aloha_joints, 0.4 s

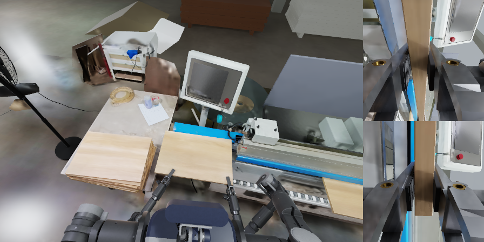R joints -43 79 -50 -111 -51 123 25, 397 -252 161, 99 16 0, 0 1 100, 16. L joints 102 79 -47 -93 127 21 141, 416 112 158, 89 -46 -1, 1 1 100, 15. Camera -54 42 1288, 63 3 -78, 8 -100 2
[1.776, 1.373, -0.827, -1.629, 2.208, 0.358, 2.460, 0.20, -0.758, 1.387, -0.868, -1.931, -0.897, 2.153, 0.438, 0.21]

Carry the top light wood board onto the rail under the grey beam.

[1.698, 1.342, -0.766, -1.545, 2.231, 0.401, 2.372, 0.00, -0.812, 1.373, -0.847, -1.859, -0.913, 2.132, 0.465, 0.00]
